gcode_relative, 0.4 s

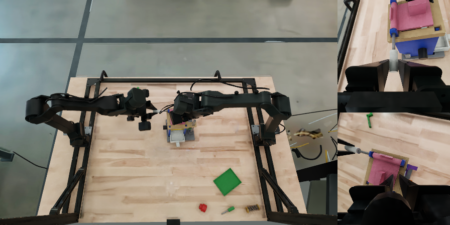R 81 -58 151, 23 27 -93, 34 -92 -18, 12. L 108 83 149, 24 -68 -69, -96 -7 -27, 14. Camera -302 28 1027, 42 -1 -91, 0 -100 1

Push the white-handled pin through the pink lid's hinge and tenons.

T1 G91 G1 X0.1 Y-0.4 Z0.2 A0.0 B0.0 C0.0 S11.8
T2 G91 G1 X1.2 Y-14.4 Z-0.4 A0.0 B0.0 C0.0 S0.0
